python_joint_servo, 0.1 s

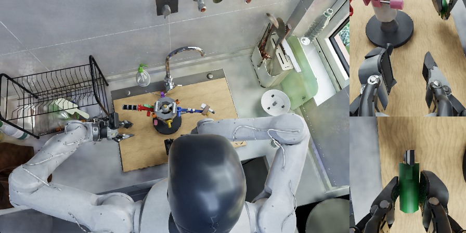R joints 20 -69 -37 -108 -9 -14 27, 290 49 61, -10 50 -86, 98 20 0, 26. L joints -36 -17 68 -93 52 -42 48, 354 265 149, 17 -91 -37, -98 -18 0, 36. Camera 50 48 1243, 32 1 -95, 1 -100 -1
right.servo_j([0.348, -1.206, -0.641, -1.889, -0.157, -0.247, 0.466])
right.gripper.move(0.026)
left.servo_j([-0.621, -0.298, 1.195, -1.626, 0.912, -0.732, 0.842])
left.gripper.move(0.036)

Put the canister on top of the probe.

right.servo_j([0.363, -1.198, -0.635, -1.900, -0.150, -0.251, 0.472])
right.gripper.move(0.000)
left.gripper.move(0.037)
